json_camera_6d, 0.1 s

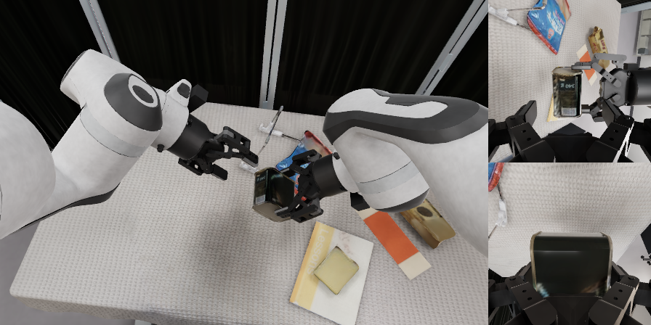R 77 66 726, -69 34 64, -10 83 -55, 82. L -12 11 674, 70 44 56, 70 -32 -64, 79. Camera 831, 0 -53 -85
{"right": {"position": [0.077, 0.066, 0.726], "rotation": [0.714, 0.442, 0.542, -0.098, 0.830, -0.549], "gripper": 0.082}, "left": {"position": [-0.012, 0.011, 0.674], "rotation": [0.105, -0.838, 0.535, 0.704, -0.317, -0.636], "gripper": 0.079}}

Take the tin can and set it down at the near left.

{"right": {"position": [0.073, 0.054, 0.721], "rotation": [0.703, 0.442, 0.558, -0.107, 0.841, -0.531], "gripper": 0.065}, "left": {"position": [-0.012, 0.011, 0.674], "rotation": [0.105, -0.839, 0.534, 0.704, -0.317, -0.636], "gripper": 0.079}}
